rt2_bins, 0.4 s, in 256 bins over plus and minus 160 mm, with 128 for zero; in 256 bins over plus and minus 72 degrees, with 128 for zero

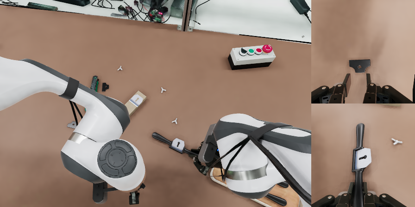R 363 -96 16, 16 55 -82, 96 -28 0, 19. L 229 87 34, -1 -1 -100, 96 27 -1, 32. Camera 158 5 771, 45 8 -89, 17 -98 0

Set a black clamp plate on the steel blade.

0 128 128 128 128 128 128 255 128 128 128 128 128 128 161
